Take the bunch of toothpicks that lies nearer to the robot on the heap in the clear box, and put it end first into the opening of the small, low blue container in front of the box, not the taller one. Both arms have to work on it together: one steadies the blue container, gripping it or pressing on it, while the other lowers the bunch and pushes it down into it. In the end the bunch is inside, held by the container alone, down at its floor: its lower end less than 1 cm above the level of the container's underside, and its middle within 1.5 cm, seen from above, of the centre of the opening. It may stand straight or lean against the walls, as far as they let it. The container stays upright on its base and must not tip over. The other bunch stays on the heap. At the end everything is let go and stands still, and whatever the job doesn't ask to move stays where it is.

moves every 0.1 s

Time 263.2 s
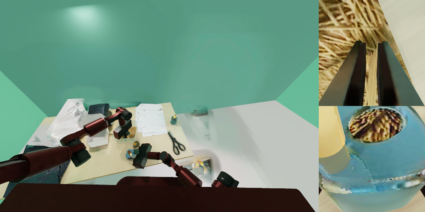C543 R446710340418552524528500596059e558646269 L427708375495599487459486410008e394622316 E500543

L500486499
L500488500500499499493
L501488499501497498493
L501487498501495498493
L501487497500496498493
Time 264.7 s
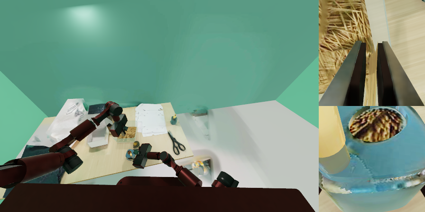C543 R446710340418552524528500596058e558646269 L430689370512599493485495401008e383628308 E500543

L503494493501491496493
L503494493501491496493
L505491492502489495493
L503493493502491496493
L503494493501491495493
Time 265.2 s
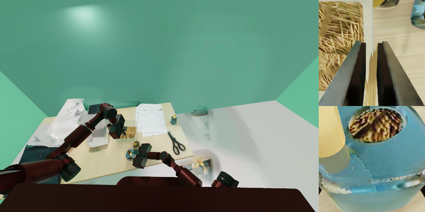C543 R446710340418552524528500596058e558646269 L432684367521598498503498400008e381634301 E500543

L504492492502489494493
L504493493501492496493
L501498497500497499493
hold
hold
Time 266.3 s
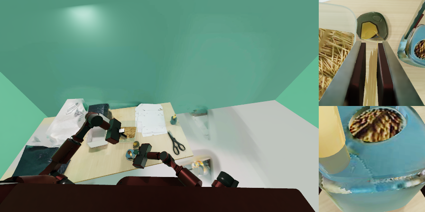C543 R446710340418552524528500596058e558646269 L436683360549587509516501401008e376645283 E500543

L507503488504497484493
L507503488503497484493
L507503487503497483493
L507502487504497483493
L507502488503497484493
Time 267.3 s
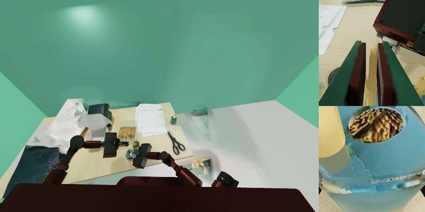C543 R446710340418552524528500596058e558646269 L443684348588540526527502404008e378655251 E500543

L507501488503497483493
L507500489503497483493
L507500489503497483493
L504506494502498490493
L501511498
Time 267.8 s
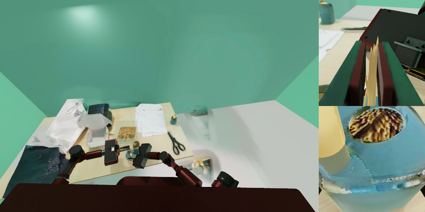C543 R446710340418552524528500596058e558646269 L446687343594517531531499405008e383657244 E500543

L500510500
L500510500
L499510500
L499509500
L499508500
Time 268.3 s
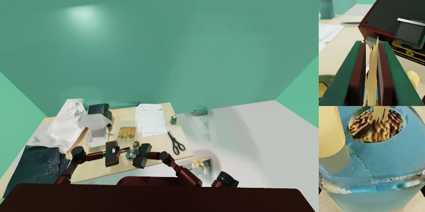C543 R446710340418552524528500596058e558646269 L446692343594517531531499405008e384656246 E500543

L500507500
L500506500
L500504500
L499504500
L499505500
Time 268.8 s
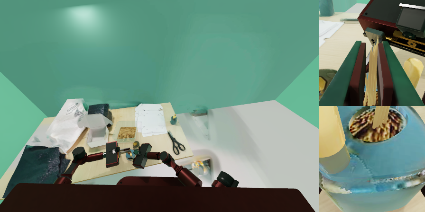C543 R446710340418552524528500596058e558646269 L445695343594517531531499405008e384656247 E500543

L500505500
L500504500
L500503500
L500503500
L500503500
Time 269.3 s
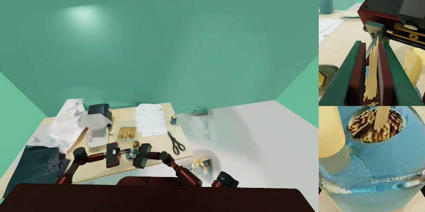C543 R446710340418552524528500596058e558646269 L445697343594517531531499405008e384656247 E500543

L499503500
L499503500
L500503500
L500502500
L500502500
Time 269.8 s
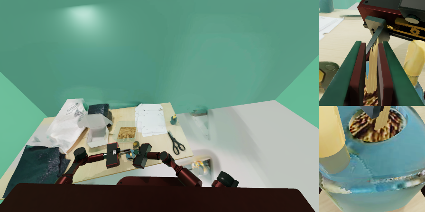C543 R446710340418552524528500596058e558646269 L445698343594517531531499405008e384656248 E500543

L500503500
L500503500
L499502500
L500502500
hold
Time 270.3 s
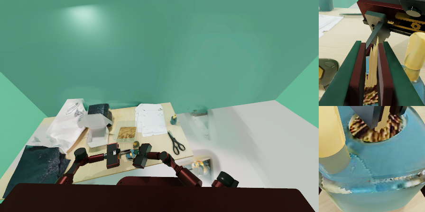C543 R446710340418552524528500596058e558646269 L445700343594517531531499405008e385656248 E500543

hold
hold
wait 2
L500500500500500500514
L499501500500500500510
hold
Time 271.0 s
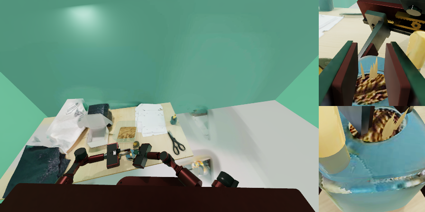C543 R446710340418552524528500596058e558646269 L445700343594517531531499405018e385656249 E500543

hold
hold
hold
hold
R500500500500500500526 L496496498
R500500500500500500526 L492492497
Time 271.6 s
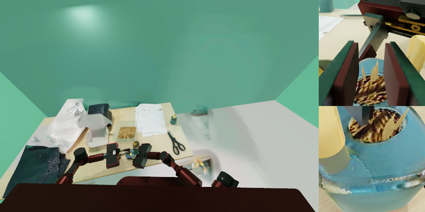C543 R446710340418552524528500596075e559646269 L444698343594516531531500405017e384656248 E500543

R500500500500500500518 L493495498
R505497499 L494494498500500500512
R510494497 L493490497500500500512
R513494497 L492489497
R512495496 L492490497
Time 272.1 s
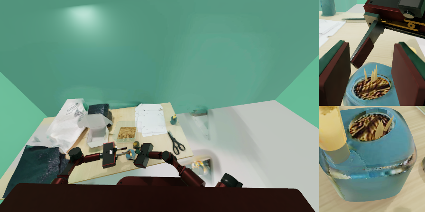C543 R449707340418552525529500596084e564648268 L440694341594516531531500405029e382656245 E500543

R509492497 L494490498500500500530
R507489498 L496490499499500500530
R506488499 L497489499500500500508
R506488499 L497488498
R506488499 L497489498
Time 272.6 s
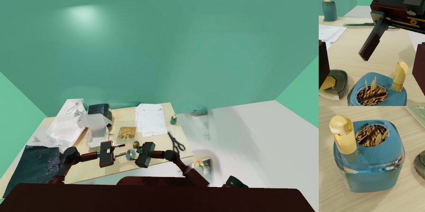C543 R453700339418552525529500596084e569650266 L438687341594516531531499405060e380656243 E500543

R506489499 L497490499
R503494499 L498494500
hold
hold
hold
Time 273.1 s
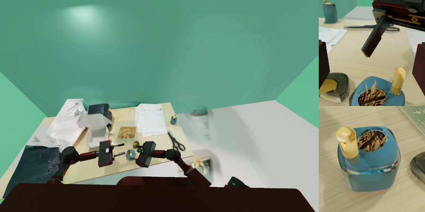C543 R454698339418552525528499596084e571651266 L438685341594516531531499405060e379656242 E500543

hold
hold
hold
hold
hold
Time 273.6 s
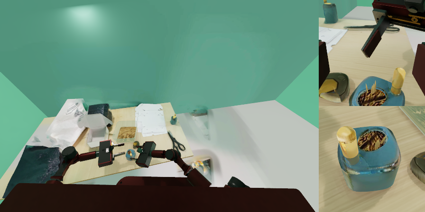C543 R454698339418552525528499596084e571651266 L438685341594516531531499405060e379656242 E500543

hold
hold
hold
hold
hold
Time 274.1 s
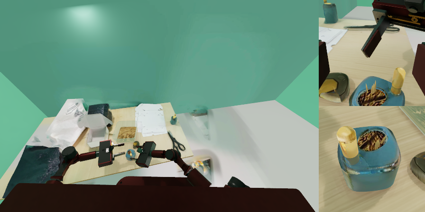C543 R454698339418552525528499596084e571651266 L438685341594516531531499405060e379656242 E500543

done
